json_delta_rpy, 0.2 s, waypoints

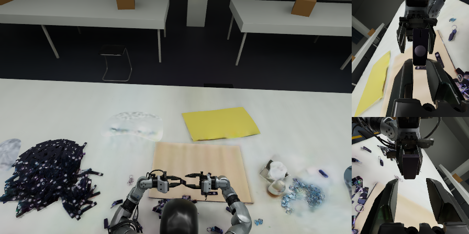R 301 -19 203, -3 100 -2, 78 3 63, 37. L 294 19 203, 20 -97 -17, -77 -4 -64, 17. Camera -101 22 1073, 68 4 -73, 8 -100 2

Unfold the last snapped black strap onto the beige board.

{"right": {"position": {"x": -1.8, "y": 16.8, "z": -2.0}, "rotation": {"roll": -0.9, "pitch": -0.1, "yaw": 0.5}, "grip": 0.47}, "left": {"rotation": {"roll": 0.0, "pitch": 0.0, "yaw": -0.1}, "grip": 0.00}}
